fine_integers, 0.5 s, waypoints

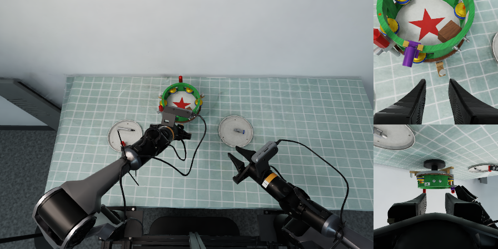R 223 -109 169, 69 59 -40, -65 76 0, 29. L 324 99 134, 52 -17 -84, -25 -97 4, 29. Camera 36 50 851, 39 1 -92, 2 -100 0
22275,-10905,16873,-7036,18888,4522,2928,32365,9861,13413,28870,-3505,8477,2850

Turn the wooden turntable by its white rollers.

22259,-10892,16874,-7033,18890,4523,3000,34696,7699,9539,30315,-2467,6452,2964
